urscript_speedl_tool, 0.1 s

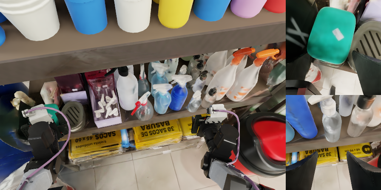R 251 739 312, -7 31 95, 100 1 7, 57. L -355 740 273, -43 43 80, 89 5 45, 86. Camera 816, 2 87 49, 100 -2 0

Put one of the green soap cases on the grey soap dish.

speedl(in_tool([0.000, 0.000, 0.000, 0.00, 0.00, 0.00]), a=5) # right
rq_move(86) # right
speedl(in_tool([-0.023, 0.001, -0.003, 0.01, -0.03, 0.00]), a=5) # left
rq_move(0) # left
